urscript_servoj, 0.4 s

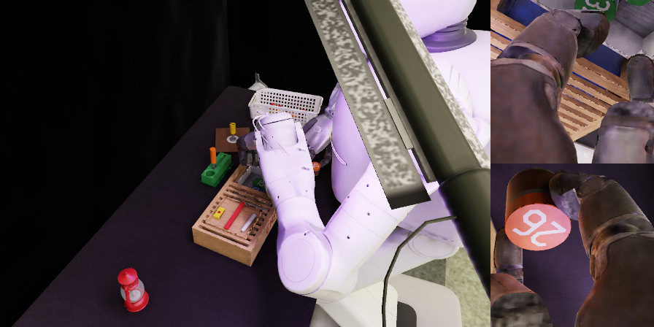R joints 72 -64 -22 134 -134 19 -23, 223 -106 59, 6 -7 -100, -77 -64 0, 30, tips -48 -76 199, -47 -115 200, -26 -77 96, -5 -81 91, 14 -87 80. L joints 35 -36 38 118 -124 47 -28, 351 24 112, -6 -8 -99, 96 -27 -3, 21, tips -41 81 194, -41 110 194, -22 72 103, -2 75 100, 16 82 88. Camera 82 756 804, 30 -69 -66, -91 -40 1
servoj([1.2567, -1.1197, -0.3838, 2.3407, -2.3407, 0.3279, -0.3988]) # right
rq_move(175) # right
set_thumb([-0.048, -0.076, 0.199]) # right
set_index([-0.047, -0.115, 0.200]) # right
set_middle([-0.026, -0.077, 0.096]) # right
set_ring([-0.005, -0.081, 0.091]) # right
set_little([0.014, -0.087, 0.080]) # right
servoj([0.6142, -0.6262, 0.6557, 2.0677, -2.1637, 0.8237, -0.4911]) # left
rq_move(199) # left
set_thumb([-0.041, 0.081, 0.194]) # left
set_index([-0.041, 0.110, 0.194]) # left
set_middle([-0.022, 0.072, 0.103]) # left
set_ring([-0.002, 0.075, 0.100]) # left
set_little([0.016, 0.082, 0.088]) # left

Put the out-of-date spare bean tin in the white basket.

servoj([1.1711, -1.2433, -0.2493, 2.3390, -2.2456, 0.2904, -0.2432]) # right
rq_move(226) # right
set_thumb([-0.048, -0.075, 0.199]) # right
rq_move(197) # left
